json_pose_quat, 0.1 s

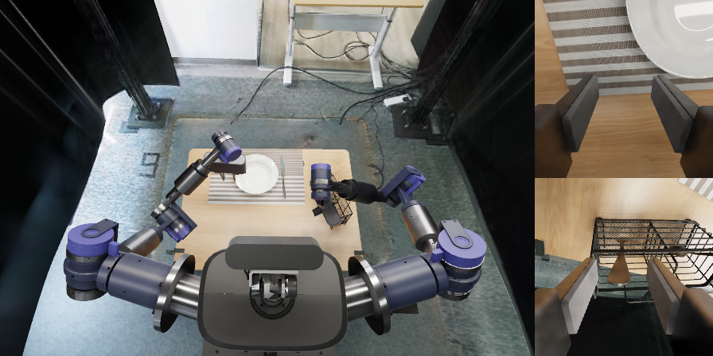R 311 -232 188, 22 -28 -94, 92 38 10, 38. L 477 176 133, 0 0 -100, -9 -100 0, 40. Camera -130 15 1315, 46 0 -89, 1 -100 1
{"right": {"position": [0.311, -0.232, 0.188], "rotation": [0.172, 0.555, 0.812, -0.053], "gripper": 0.038}, "left": {"position": [0.477, 0.176, 0.133], "rotation": [0.002, -0.999, 0.043, 0.000], "gripper": 0.040}}

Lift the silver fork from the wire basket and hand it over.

{"right": {"position": [0.311, -0.232, 0.189], "gripper": 0.033}, "left": {"rotation": [0.001, -0.999, 0.044, 0.001], "gripper": 0.039}}
